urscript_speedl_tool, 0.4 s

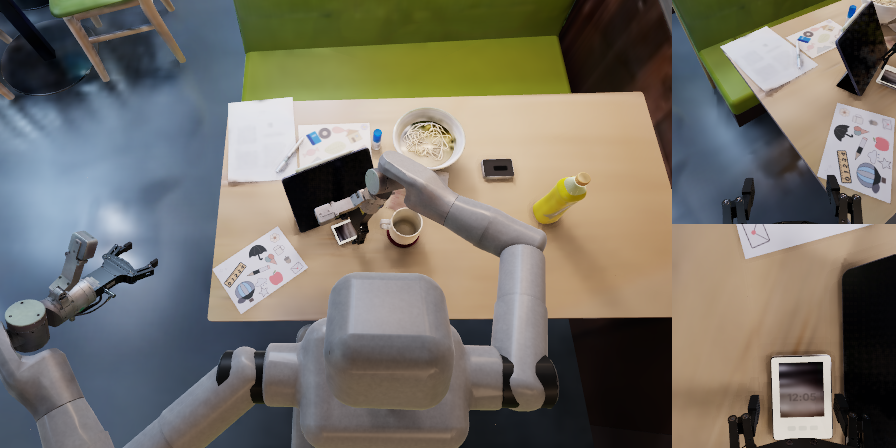R 23 1153 428, -32 94 -13, -38 0 93, 70. L -460 952 289, 43 58 69, 85 -1 -52, 70. Camera 1188, -2 93 36, 100 2 0

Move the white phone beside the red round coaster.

speedl(in_tool([0.003, 0.009, 0.010, 0.00, 0.01, 0.00]), a=5) # right
rq_move(0) # right
speedl(in_tool([0.000, 0.000, 0.000, 0.00, 0.00, 0.00]), a=5) # left
rq_move(0) # left
